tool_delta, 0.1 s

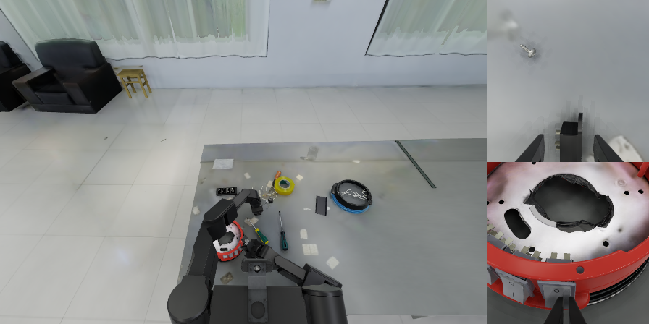R -28 1089 405, -65 63 42, 55 2 83, 4. L 69 1125 649, 21 98 2, 11 0 -99, 34. Camera 1158, -2 72 69, 100 2 0

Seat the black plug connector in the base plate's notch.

R499498502501499499501 L498501504499500500499
